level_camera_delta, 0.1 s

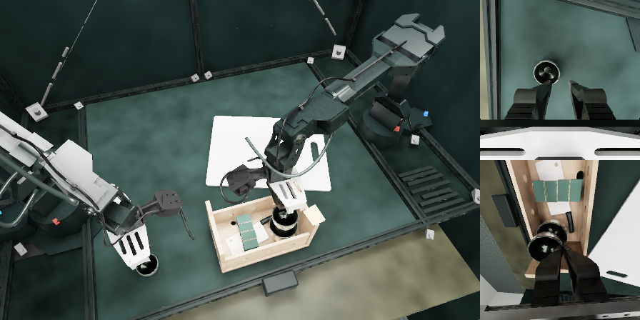R 95 594 316, 3 99 -15, -25 15 96, 3. L -217 628 230, 1 100 0, -51 0 86, 26. Camera 705, 0 81 59, 100 -1 0

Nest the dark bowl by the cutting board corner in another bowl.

R502517500499499499497 L500500500500500500500
